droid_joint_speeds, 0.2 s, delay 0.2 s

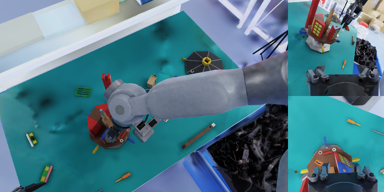R joints -126 -76 91 104 -22 38 -39, 384 86 187, 4 23 -97, -69 71 14, 54. L joints 2 28 76 -111 -75 -7 57, 219 317 182, 36 -81 -47, -68 -57 46, 84. Camera 167 11 906, 45 -5 -89, -12 -99 0

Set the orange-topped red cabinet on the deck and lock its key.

[0.43, 0.86, -0.84, 0.38, 0.81, -0.43, 0.78, 0.40, 0.00, 0.00, 0.00, 0.00, 0.00, 0.00, 0.00, 0.06]
